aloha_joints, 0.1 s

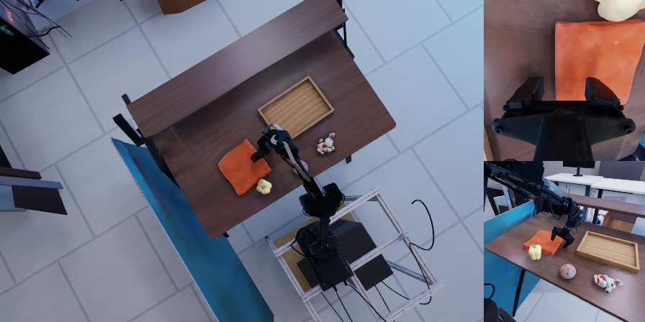R joints -4 28 5 26 66 -30, 354 39 23, -8 41 -91, -19 89 42, 49. Camera 239 168 1171, 11 -5 -99, -45 -90 0
[-0.078, 0.481, 0.083, 0.460, 1.155, -0.515, 1.00]

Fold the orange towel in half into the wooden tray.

[-0.075, 0.494, 0.097, 0.461, 1.132, -0.520, 1.00]
